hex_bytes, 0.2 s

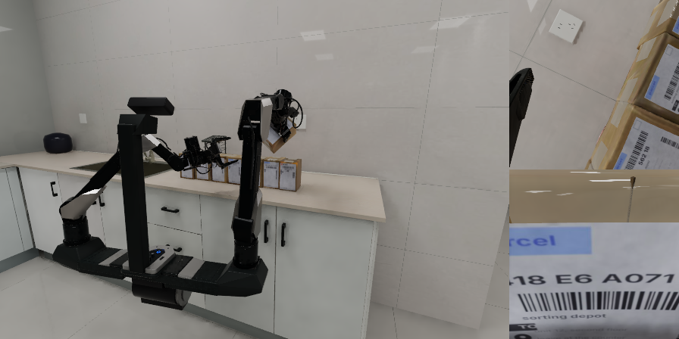R 107 96 1148, 10 51 85, 65 61 -44, 82. L -104 168 1145, 89 -19 41, 33 89 -31, 105. Camera 371, 0 22 97, 100 0 0

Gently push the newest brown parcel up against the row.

8F08E37D379B89C6F06B1800800800800800800011
